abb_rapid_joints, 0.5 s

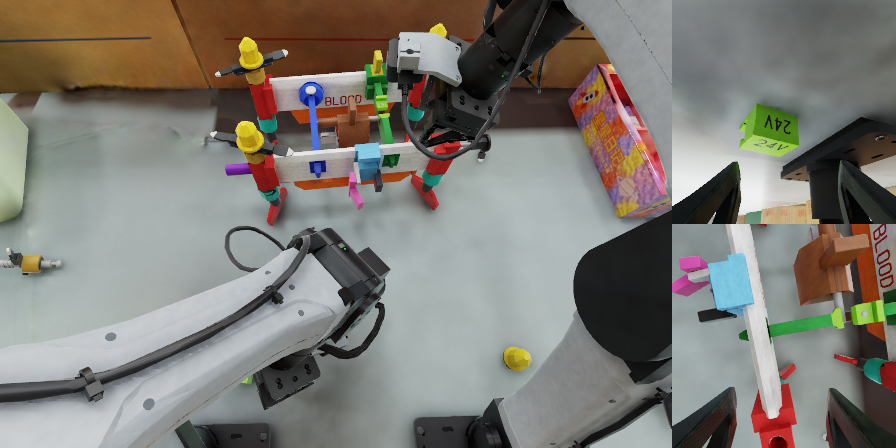R joints 2 112 114 -82 -21 -81, 397 -127 205, 14 36 -92, 99 -12 10, 56. L joints -50 92 51 -79 -8 13, 106 110 64, -20 46 -87, -91 -42 -1, 61. Camera 80 6 553, 43 -1 -90, -3 -100 0
T_ROB_R: MoveAbsJ [1.9,112.1,113.7,-82.5,-20.7,-80.9], vmax, fine, tool0;
T_ROB_R: g_MoveTo 56.3;
T_ROB_L: MoveAbsJ [-49.7,91.7,51.4,-78.7,-8.0,12.7], vmax, fine, tool0;
T_ROB_L: g_MoveTo 61.2;

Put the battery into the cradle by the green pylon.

T_ROB_R: MoveAbsJ [-1.4,117.9,118.7,-91.1,-30.0,-96.6], vmax, fine, tool0;
T_ROB_R: g_MoveTo 57.5;
T_ROB_L: MoveAbsJ [-57.0,92.7,48.7,-76.8,-14.3,21.1], vmax, fine, tool0;
T_ROB_L: g_MoveTo 61.9;
